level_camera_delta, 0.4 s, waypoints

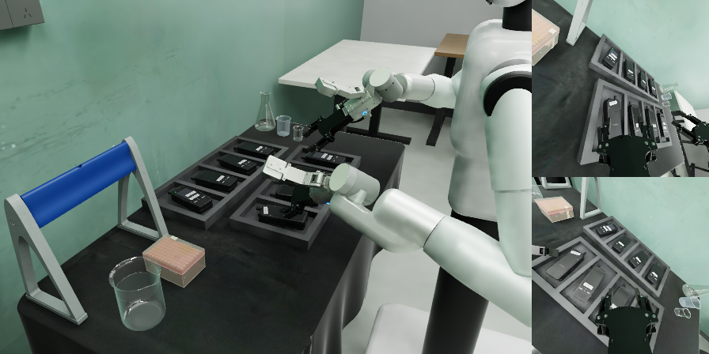R 126 492 1068, -75 66 8, -20 -33 92, 53. L 54 547 854, -47 55 69, 25 -67 70, 65. Camera 650, 0 50 87, 100 0 0

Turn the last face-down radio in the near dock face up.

R453437504528455500499 L510526514455497519499
